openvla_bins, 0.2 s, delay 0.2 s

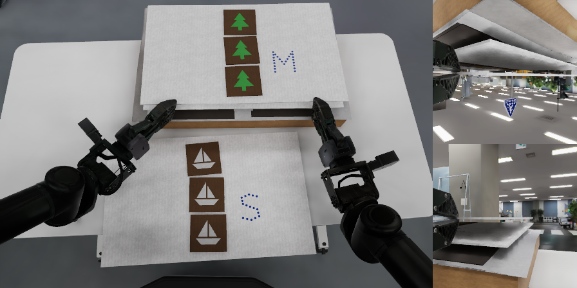R 253 -107 845, -23 -90 37, 0 38 92, 3. L -108 -101 843, 66 -69 30, 1 -39 -92, 3. Camera 867, 1 -36 -93

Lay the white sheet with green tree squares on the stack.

128 128 130 127 127 129 0 128 128 129 128 128 128 0
